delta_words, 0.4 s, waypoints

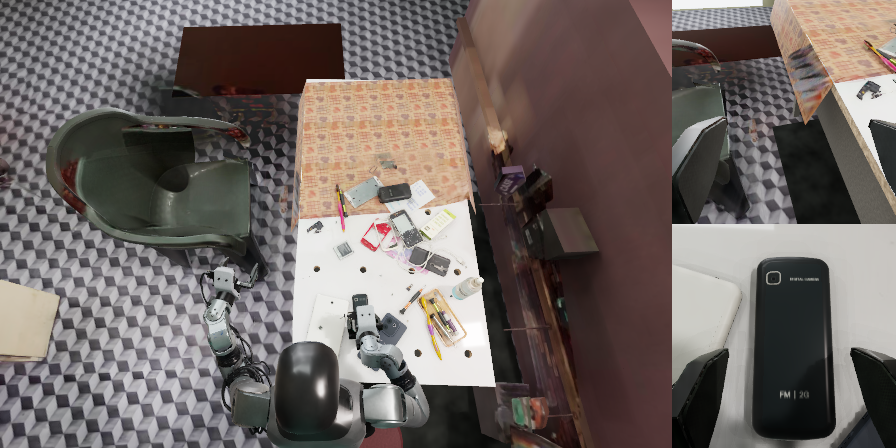R 90 1093 149, -7 75 66, 100 2 9, 67. L -262 967 281, 21 30 93, 98 -3 -21, 82. Camera 1122, 1 92 39, 100 -1 0

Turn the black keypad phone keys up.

R right 2 down 18 near 1 tipaway 0 close 1 L right 0
